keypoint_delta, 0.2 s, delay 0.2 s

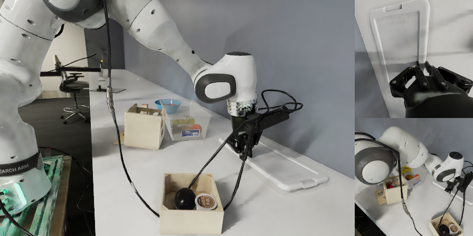R 247 326 584, 22 97 11, -90 25 -37, 26. Camera 366, 1 32 95, 100 -3 0

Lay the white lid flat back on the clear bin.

R474393526481506486526494506
